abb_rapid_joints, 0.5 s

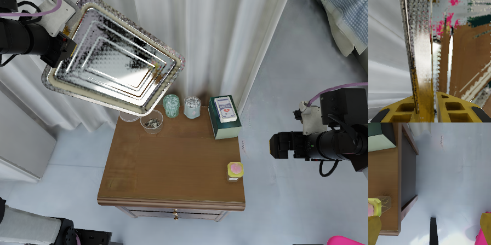R joints 6 69 67 -63 0 0, 270 -284 195, 41 4 -91, 10 -100 -1, 94. L joints 1 90 112 -62 3 35, 409 306 376, 77 -5 -64, -39 -83 -41, 9. Camera 5 -13 697, 53 5 -85, 9 -100 0
T_ROB_R: MoveAbsJ [5.7,69.3,66.9,-63.5,-0.2,0.2], vmax, fine, tool0;
T_ROB_R: g_MoveTo 93.8;
T_ROB_L: MoveAbsJ [0.9,90.2,112.2,-61.6,3.4,34.6], vmax, fine, tool0;
T_ROB_L: g_MoveTo 9.4;

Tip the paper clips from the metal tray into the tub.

T_ROB_R: g_MoveTo 94.0;
T_ROB_L: MoveAbsJ [0.7,91.9,121.8,-71.5,-1.7,24.3], vmax, fine, tool0;
T_ROB_L: g_MoveTo 0.0;
